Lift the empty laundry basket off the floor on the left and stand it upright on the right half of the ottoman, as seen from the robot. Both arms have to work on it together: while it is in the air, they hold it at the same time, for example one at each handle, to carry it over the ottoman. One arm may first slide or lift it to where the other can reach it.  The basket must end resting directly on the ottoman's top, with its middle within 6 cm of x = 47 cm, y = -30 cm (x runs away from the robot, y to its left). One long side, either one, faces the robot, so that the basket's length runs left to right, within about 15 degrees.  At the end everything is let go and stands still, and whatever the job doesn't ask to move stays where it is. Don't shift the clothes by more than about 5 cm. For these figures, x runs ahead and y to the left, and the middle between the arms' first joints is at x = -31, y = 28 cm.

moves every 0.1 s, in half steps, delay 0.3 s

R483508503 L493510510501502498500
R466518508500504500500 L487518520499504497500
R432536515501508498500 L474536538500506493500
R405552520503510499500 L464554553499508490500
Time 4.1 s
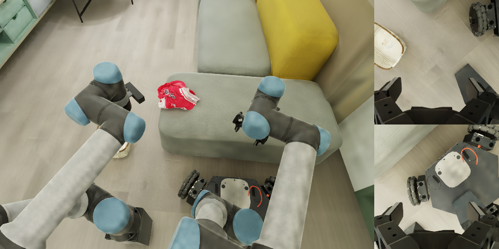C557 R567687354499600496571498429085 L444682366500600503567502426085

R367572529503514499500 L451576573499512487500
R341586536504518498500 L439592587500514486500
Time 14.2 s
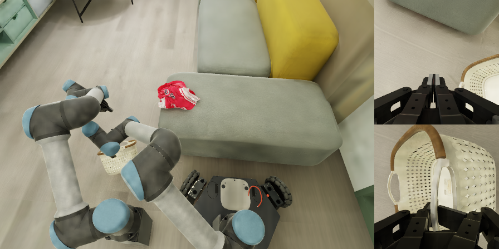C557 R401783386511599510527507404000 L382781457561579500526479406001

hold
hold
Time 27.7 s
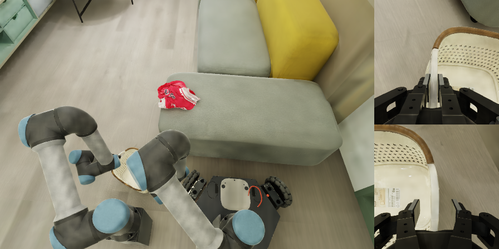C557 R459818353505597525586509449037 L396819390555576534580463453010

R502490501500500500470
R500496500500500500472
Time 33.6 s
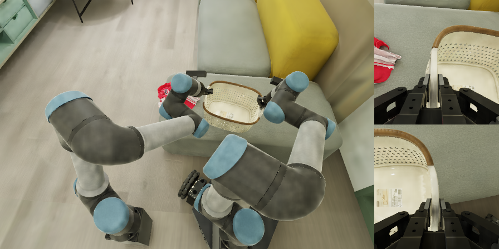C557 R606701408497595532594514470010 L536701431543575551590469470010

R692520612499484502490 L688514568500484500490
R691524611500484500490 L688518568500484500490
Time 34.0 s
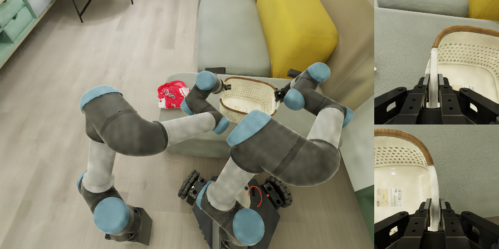C557 R633703424493595531597514478011 L561703441539575554592469477010

R692536605500486500490 L693530567501486498490
R693540603500486500490 L693536567501488498490
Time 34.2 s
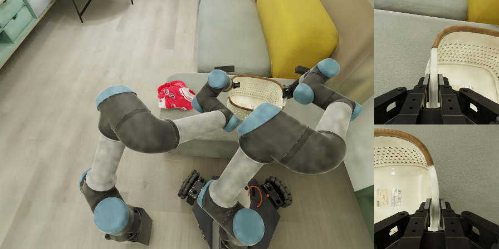C557 R641704429493595531597514481011 L569704444537575555593469480010

R684546592500488500490 L685540562501490498490
R675552584499490502490 L677546556500490500490
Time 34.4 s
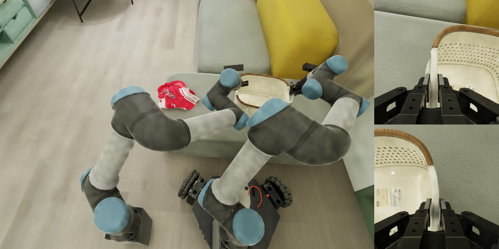C557 R656706437492595531598514485011 L583707450535575556594469483010

R652556568499492502490 L657550545500492500490
R634558556499494502490 L639552538
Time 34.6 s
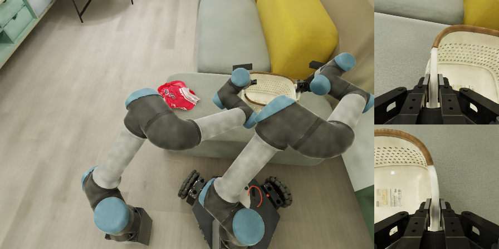C557 R665708442491595531598514487011 L592708453534575557594469485010

R606558540 L610552526
R582556529 L589550519
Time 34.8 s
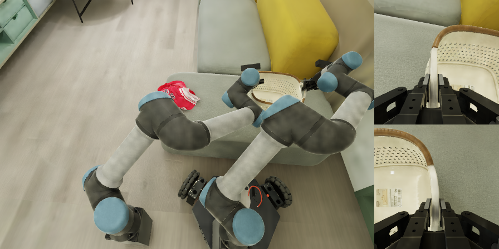C557 R677712448490595531598514489011 L604712457532575558594469488010

R558550517 L563544511
R539544510 L546540507
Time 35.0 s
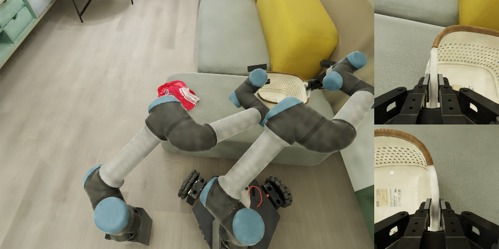C557 R683714450490595530599514490011 L610715459532575558594469489010

R524536507 L531532501
R513530502 L520524499
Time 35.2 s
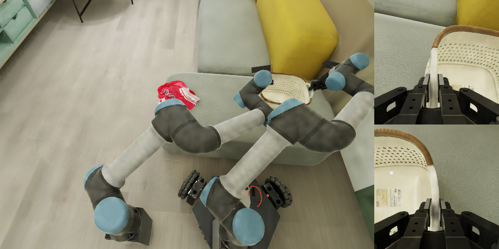C557 R688718452490595530599514490011 L614718460531575558594469489010

R506520502 L514516497
R503516499 L511516495
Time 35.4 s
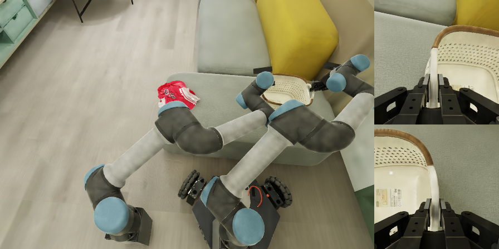C557 R690720453490595530599514490011 L616720461531575559594469489010

R502514497 L509514494
R502514497 L507514493
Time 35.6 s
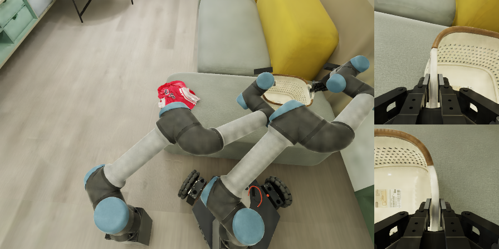C557 R691721453490595531599514490011 L617721461532574559594469489010

R501514496 L507514493
R501514496 L507514493
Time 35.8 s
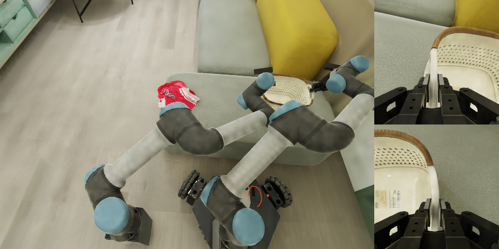C557 R691721453490595531599514490011 L617720461532574559594468489010

R501514496 L507514493
R501514496 L506514492
R501514496 L506514492
R499514497 L506514492
R499514497 L506514492
R501514496 L506514492
R501514496 L506514492
R501510496499500502540 L506510492499502502540
R501506496499500502540 L506506492499502502540
R501504496499500502540 L506504492499502502540
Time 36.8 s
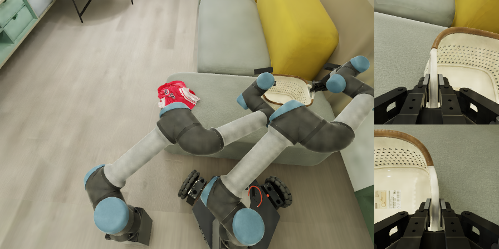C557 R691721453490595531599514490011 L617720461532574559594468489010

R498502496499500502540 L506502492499502502540
R499500494499500502540 L504500493499500502540
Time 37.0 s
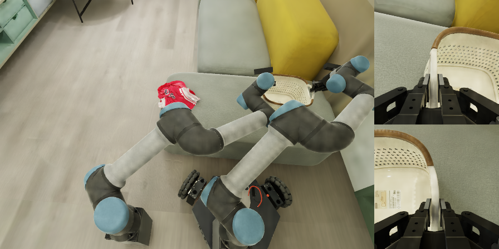C557 R691721453490595531599514490011 L617720461532574559594468489010

R499496494499500502540 L502496494500500500540
R501478488499500502538 L498476492500500500537
